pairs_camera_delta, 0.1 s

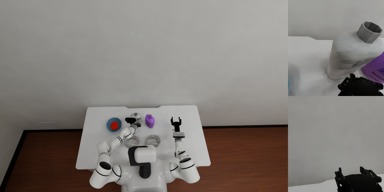R 301 211 1443, 0 -85 53, 100 2 4, 62. L -59 275 1498, 21 -6 98, 98 0 -21, 0. Camera 1464, 1 -54 -84

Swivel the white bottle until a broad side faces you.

L: position x=+0 y=+0 z=+0 rotation rx=+0.0 ry=+0.0 rz=+0.1
